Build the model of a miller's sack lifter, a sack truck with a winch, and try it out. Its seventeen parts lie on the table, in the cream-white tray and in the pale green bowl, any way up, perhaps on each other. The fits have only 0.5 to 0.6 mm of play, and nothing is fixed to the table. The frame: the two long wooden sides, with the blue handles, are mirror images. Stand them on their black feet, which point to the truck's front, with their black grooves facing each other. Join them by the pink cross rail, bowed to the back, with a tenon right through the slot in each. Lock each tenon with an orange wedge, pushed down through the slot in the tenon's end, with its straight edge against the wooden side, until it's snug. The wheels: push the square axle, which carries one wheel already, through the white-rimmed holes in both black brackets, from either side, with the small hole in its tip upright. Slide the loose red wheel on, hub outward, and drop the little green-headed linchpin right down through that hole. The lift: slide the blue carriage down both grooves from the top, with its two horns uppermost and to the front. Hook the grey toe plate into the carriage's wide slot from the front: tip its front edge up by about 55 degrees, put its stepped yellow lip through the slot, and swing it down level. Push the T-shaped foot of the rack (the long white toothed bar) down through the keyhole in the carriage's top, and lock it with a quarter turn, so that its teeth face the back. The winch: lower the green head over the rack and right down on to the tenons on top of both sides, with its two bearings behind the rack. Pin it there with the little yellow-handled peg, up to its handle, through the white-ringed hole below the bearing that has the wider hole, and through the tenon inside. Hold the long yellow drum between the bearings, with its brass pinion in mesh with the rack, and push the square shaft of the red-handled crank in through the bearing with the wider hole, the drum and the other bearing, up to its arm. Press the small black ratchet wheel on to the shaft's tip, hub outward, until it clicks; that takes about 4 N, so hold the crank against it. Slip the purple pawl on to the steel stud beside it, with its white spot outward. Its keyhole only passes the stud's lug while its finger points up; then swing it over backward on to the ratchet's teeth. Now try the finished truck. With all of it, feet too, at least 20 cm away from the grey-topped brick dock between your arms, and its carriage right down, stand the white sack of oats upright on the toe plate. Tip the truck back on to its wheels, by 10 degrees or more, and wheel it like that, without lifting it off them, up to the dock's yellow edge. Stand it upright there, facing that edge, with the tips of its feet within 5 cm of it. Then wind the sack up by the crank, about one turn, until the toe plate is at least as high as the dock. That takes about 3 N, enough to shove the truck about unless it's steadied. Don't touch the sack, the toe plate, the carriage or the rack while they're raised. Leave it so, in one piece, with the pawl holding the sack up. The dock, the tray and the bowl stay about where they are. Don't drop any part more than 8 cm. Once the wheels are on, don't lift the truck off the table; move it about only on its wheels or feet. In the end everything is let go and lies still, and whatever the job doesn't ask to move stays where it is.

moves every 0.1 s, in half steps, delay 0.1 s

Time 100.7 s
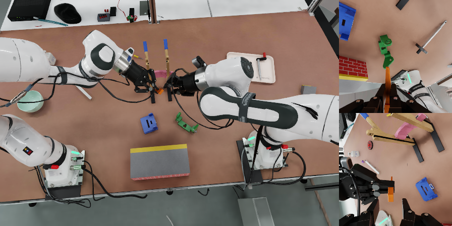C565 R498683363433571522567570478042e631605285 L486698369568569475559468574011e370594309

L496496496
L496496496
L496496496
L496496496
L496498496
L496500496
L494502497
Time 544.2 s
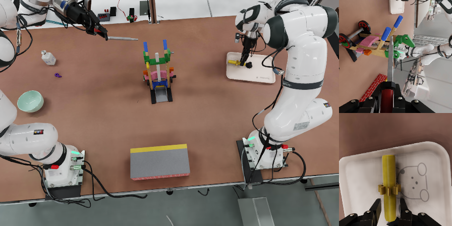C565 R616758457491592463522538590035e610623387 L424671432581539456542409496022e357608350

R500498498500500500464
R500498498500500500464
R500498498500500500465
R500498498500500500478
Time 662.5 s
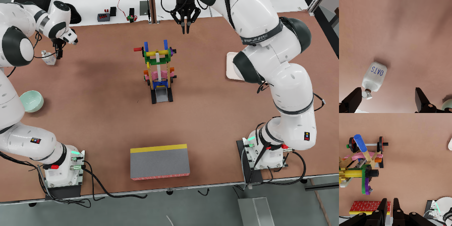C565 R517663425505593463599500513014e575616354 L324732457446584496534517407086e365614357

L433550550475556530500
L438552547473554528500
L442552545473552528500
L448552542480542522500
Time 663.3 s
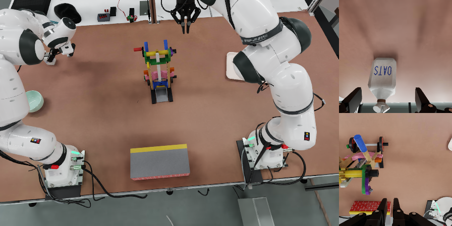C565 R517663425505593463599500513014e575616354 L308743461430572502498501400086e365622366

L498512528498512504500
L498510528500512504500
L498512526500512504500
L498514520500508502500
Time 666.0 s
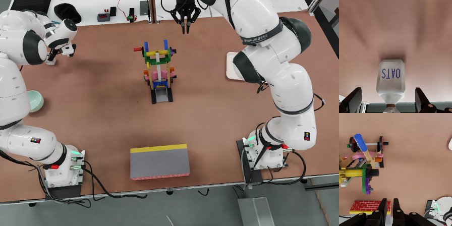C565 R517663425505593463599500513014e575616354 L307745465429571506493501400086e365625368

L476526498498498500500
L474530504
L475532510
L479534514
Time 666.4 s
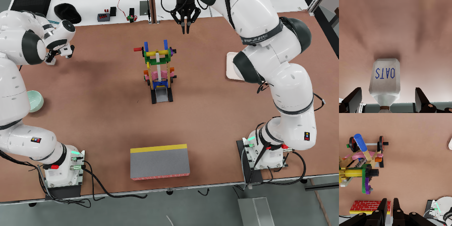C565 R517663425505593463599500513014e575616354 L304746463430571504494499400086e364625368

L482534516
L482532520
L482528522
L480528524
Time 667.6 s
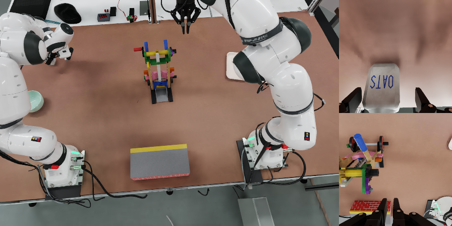C565 R517663425505593463599500513014e575616354 L300752463430572504494499400086e362629371

L495504510
L500498504
L502494500
L504492496
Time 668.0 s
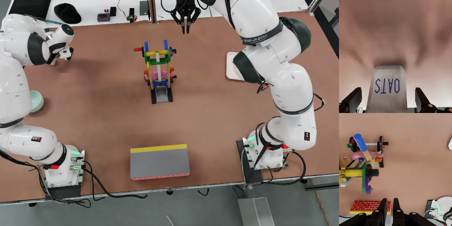C565 R517663425505593463599500513014e575616354 L298754466430571504493500400086e362631372

L505494494
L503496494
L503496492
L501498492
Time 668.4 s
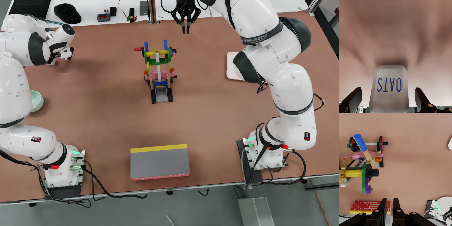C565 R517663425505593463599500513014e575616354 L299753466429570505494501400086e363631372

L501498492
L501498492
L501498492
L501498492
L503498492
L503496494
L502496496
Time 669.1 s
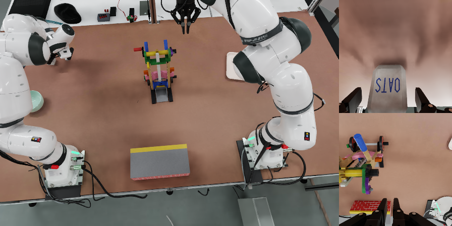C565 R517663425505593463599500513014e575616354 L299753465429570505494500400086e363631372

L502496498
hold
hold
hold
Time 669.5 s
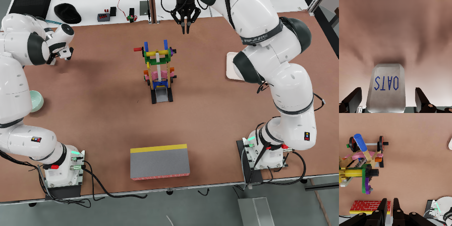C565 R517663425505593463599500513014e575616354 L299753465429571505494500400086e363631372

L502502500498500502460
L500502500500500502460
L500502500500500502460
L498502500500500500460
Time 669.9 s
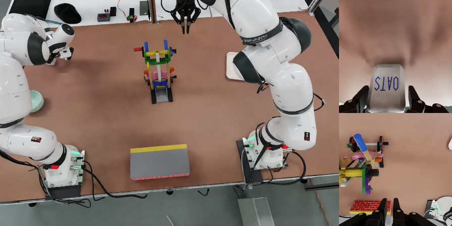C565 R517663425505593463599500513014e575616354 L299753465429570505494500400061e363630372

L498502500500500500460
L498502500500500500460
L498502500500500500460
hold
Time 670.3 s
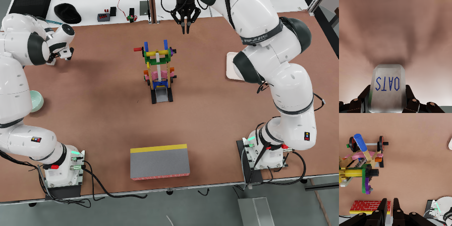C565 R517663425505593463599500513014e575616354 L299753465429570505494500400055e363630372

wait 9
L498492500
L498484500
L498466500
L500450502
L502438502
L504430500
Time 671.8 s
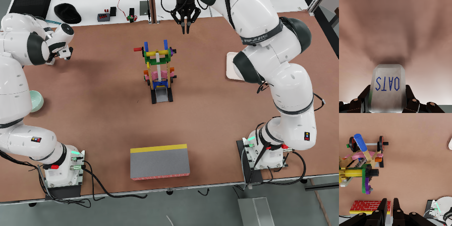C565 R517663425505593463599500513014e575616354 L298751465429570505494501400055e363630371

L506444499
L509460495
L509476495
L509484495
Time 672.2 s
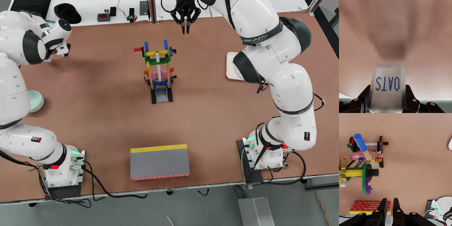C565 R517663425505593463599500513014e575616354 L298745466429570505495502400055e363627369

L508486497
L510484499
L510484499
L508486499
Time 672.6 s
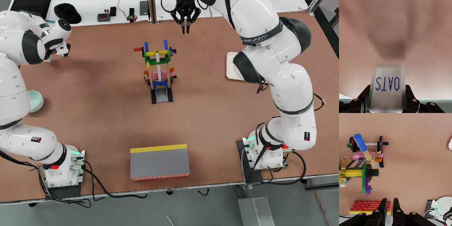C565 R517663425505593463599500513014e575616354 L298744465429570505494501400055e363626369

L506492497
L504500496
L502506496
L502508498
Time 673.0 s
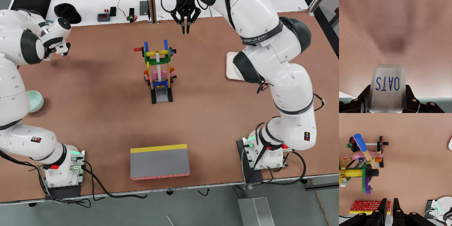C565 R517663425505593463599500513014e575616354 L299742465429570505493500400055e363625368

L502506500
L502504502
L500502504
L500502504
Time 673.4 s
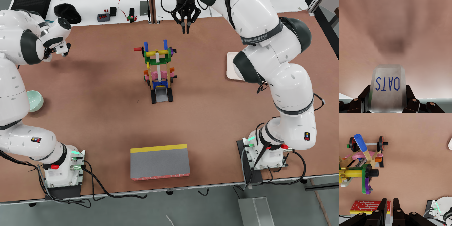C565 R517663425505593463599500513014e575615354 L299743464429570505494500400055e363625368

L500502504
L500502504
L500502504
L500502504
L500502504
L500502504
L500502504
L500502504
L500502504
R500496500502500502500e503496494 L500502504
R498488498504500504500e505490486 L500502504
R499472494505498509500e512482477 L500502504
R499452488507498515500e519472466 L498502504
R501432484508496523500e530460455 L498502504
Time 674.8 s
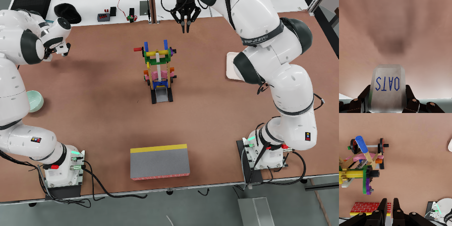C565 R517661425504594466599501513014e576614352 L299743465429570505494500400055e363625368

R504416480509496531500e543450444 L498500504
R508406479509494537500e558444439
R516404477506494543500e570440438
R522406480504494549500e583440443
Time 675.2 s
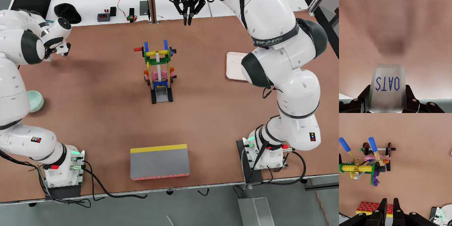C565 R518649424493596473598512515014e580609345 L299743465429570505494500400055e363625368

R531416487501496552500e595442450
R537430493495496556500e606446461
R540452502489496559500e612452478
R541478512485496561500e617460498
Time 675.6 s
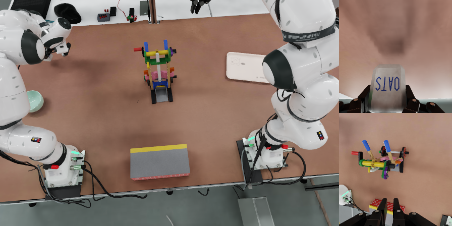C565 R525635425470593476593534516014e592601337 L299743465429570505494500400055e363625368

R538508521479498560500e617470517
R532542527473500556500e611480538
R521576530467502551500e601490557
R511608529464504547500e588500572
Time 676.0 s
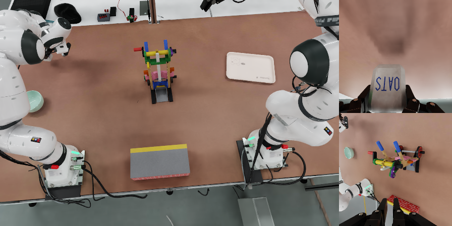C565 R534638429446579469580559510014e608596338 L299743465429570505494500400055e363625368

R502634526462504539500e569510582
R494656518463506531500e550518589
R491668507464508525500e530524589
R490674495464508517500e513528583
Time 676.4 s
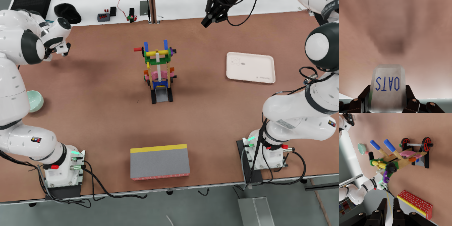C565 R537663432433560457569572493014e618598350 L299743465429570505494500400055e363625368

R493672483469510509500e497530576
R496662476474510504500e488530565
R499642472478510500500e481526553
R502618472482508498500e480522542
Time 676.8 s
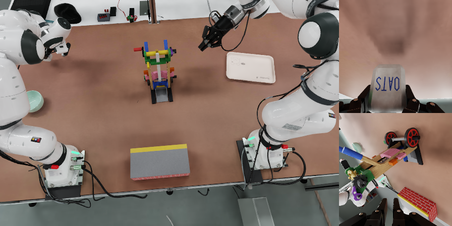C565 R538695427429549449567570475014e619602362 L299743465429570505494500400055e363625368

R504590476488506499500e479518530
R501562486492506499500e482514520
R498528500e489506509
R493498511504504504500e496500500
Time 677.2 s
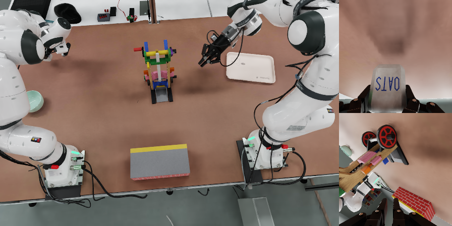C565 R540715420430546446569564466014e616606369 L299743465429570505494500400055e363625368

R490478521507502507500
R490468523507502507500
R490466525507502507500
R490466525507502507500
R490466525507502507500
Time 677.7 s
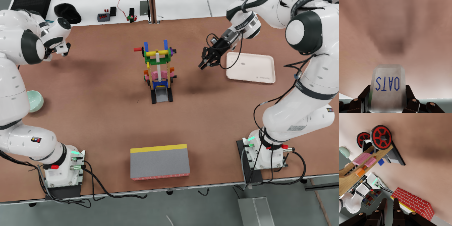C565 R540718419430546445569563464014e615607370 L299743465429570505494500400055e363625368

R492468521508502505500
R495474516506502505500
R497480506
R500488498
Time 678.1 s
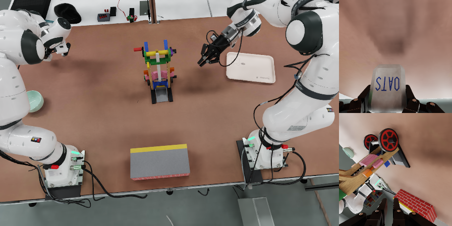C565 R539715422428546448567566466014e615606369 L299743465429570505494500400055e363625368

R502494496
R503498494
R503500492
R503502492
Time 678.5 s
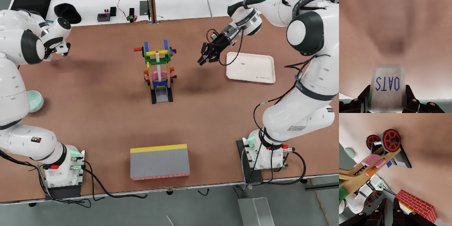C565 R539713423428546448567566466014e616606368 L299743465429570505494500400055e363625368

R501502492
R501500494
R498500496
hold
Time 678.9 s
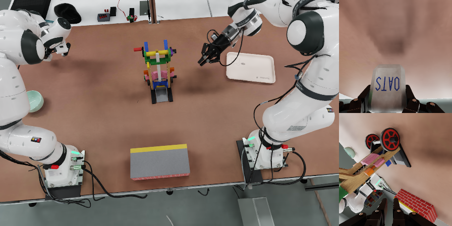C565 R539714422428546448567566466014e616606369 L299743465429570505494500400055e363625368

hold
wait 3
L517486467500506500490
L534472437500512500490
L555456401500518500490
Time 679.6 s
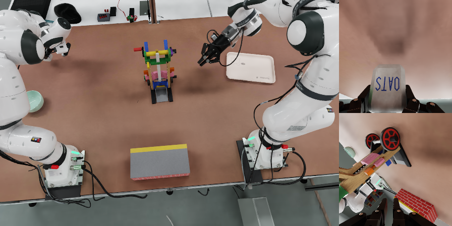C565 R539714421428545448566566466014e616606369 L299743465429571505493500400055e363624367

L570440374500524502490
L583432357502524502490
L592432352502524500490
L596434352504524498490
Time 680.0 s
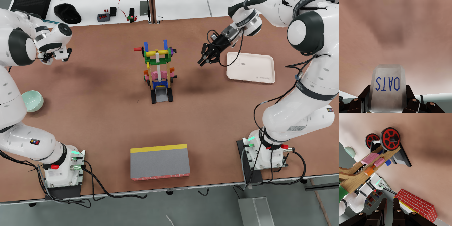C565 R539714421428545448566566466014e616606369 L308737452429570511482498402055e365613356

L595438356504524498490
L595438362504524498490
L594438366504524500490
L598436372506524503490
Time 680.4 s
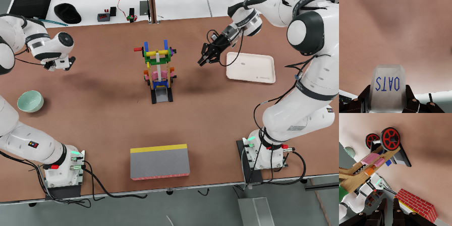C565 R539714421428545448566566466014e616606368 L322730434433572519471498404055e363601336

L599436378506524505490
L601436385508524505490
L600434389510526505490
L600436392510526505490
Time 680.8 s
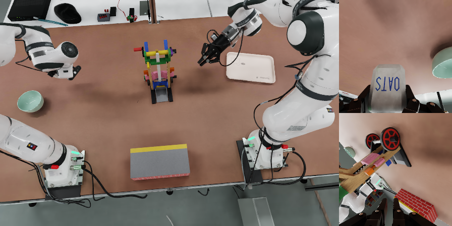C565 R539714422428545448566566466014e616606368 L338724418436573526460497408055e358595317

L600436394510524505490
L602440397508522503490
L606442397506522503490
L605444403506524503490
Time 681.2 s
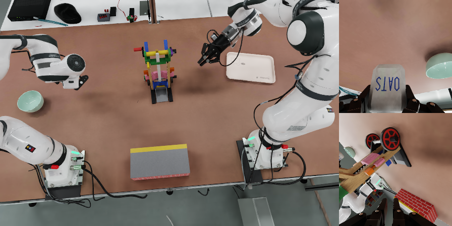C565 R539714422428545448566566466014e616606368 L355718404440572535449499414055e353594299

L605446407506524503490
L604448411506524503490
L606450415506522503490
L607452421508522505490
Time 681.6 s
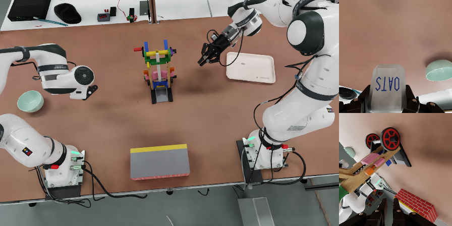C565 R539714422428545448566566466014e616606368 L374712391445573541439499421055e347596288

L609456427508522505490
L612460434508524505490
L616460440506522503490e491500509
L621460447506520503490e508494521
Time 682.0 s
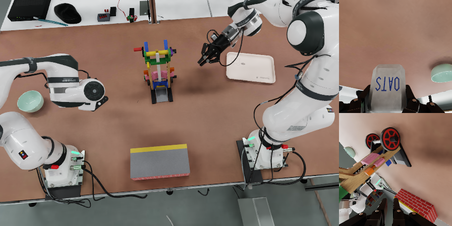C565 R539714422428545448566566466014e616606368 L392709379451572549429499430055e344597285

L627462451506520503490
L632472456506518503490
L638482460506518505490
L642490467506516505490
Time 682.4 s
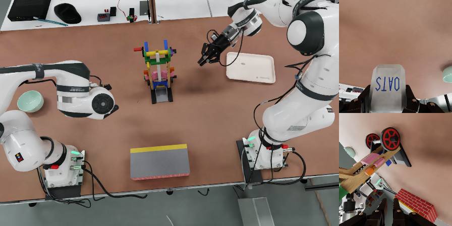C565 R539714422428545448566566466014e616606368 L411704371459572556420501440055e345597287

L647498469504514504490
L649506477504514504490
L652510482504514504490
L651516493504514502490
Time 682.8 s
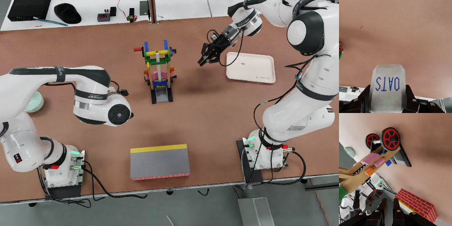C565 R539714422428545448566566466014e616606368 L432704366466572560413500450055e356594294

L654520506506516503490
L652526526508518503490
L653534538510520501490
L648548553510520501490
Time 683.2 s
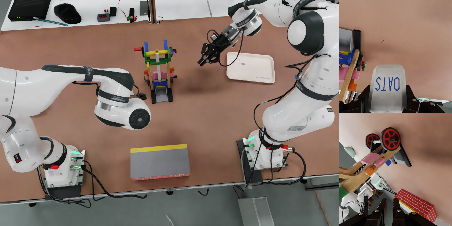C565 R539714422428545448566566466014e616606368 L453707365471573561409498459055e372595303

L643558563508520499490
L626566574508520499490
L613570586506520497490
L592568591506518497490
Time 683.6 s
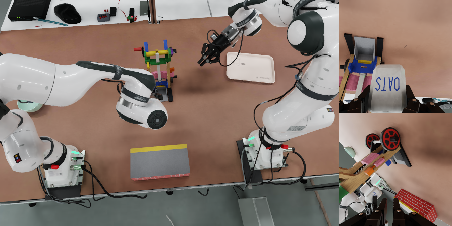C565 R539714422428545448566566466014e616606368 L471715372478573565405498470055e388599313

L578564591506516497490
L561554584506514497490
L549546577506514497490
L542542570506514497490
